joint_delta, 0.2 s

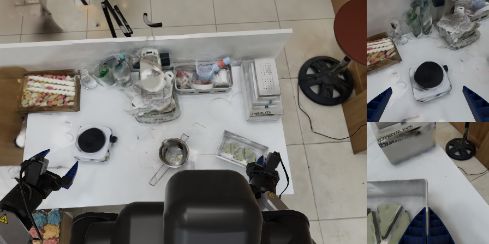R joints 26 -39 29 -131 31 59 -14, 276 -307 75, 70 -26 -66, -39 -92 -6, 2. L joints 31 23 56 -124 -88 -77 -35, 249 414 244, 77 -31 -56, -39 -92 -2, 102. Camera 56 23 1235, 31 -2 -95, -1 -100 1

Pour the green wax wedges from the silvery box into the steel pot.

R502496497490497502499498
